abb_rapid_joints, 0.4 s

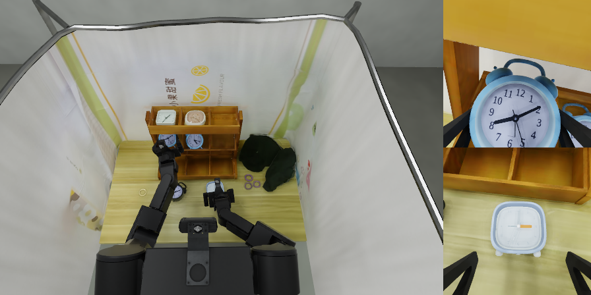R joints -17 16 59 -87 -30 -45 41, 414 -59 85, 62 10 -78, 16 -99 0, 99. L joints 24 -5 -21 76 21 27 -6, 616 176 280, 99 12 -6, 13 -98 17, 86. Camera -85 -39 1355, 52 -3 -85, -2 -100 3
T_ROB_R: MoveAbsJ [-17.4,15.5,59.4,-86.8,-30.5,-45.5,41.1], vmax, fine, tool0;
T_ROB_R: g_MoveTo 99.0;
T_ROB_L: MoveAbsJ [23.7,-5.2,-21.0,75.5,20.7,26.6,-6.0], vmax, fine, tool0;
T_ROB_L: g_MoveTo 85.6;

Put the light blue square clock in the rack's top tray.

T_ROB_R: MoveAbsJ [-17.2,12.9,58.2,-79.9,-32.7,-43.2,36.0], vmax, fine, tool0;
T_ROB_R: g_MoveTo 100.0;
T_ROB_L: MoveAbsJ [24.8,-4.3,-20.3,70.8,22.3,25.0,-2.2], vmax, fine, tool0;
T_ROB_L: g_MoveTo 44.5;
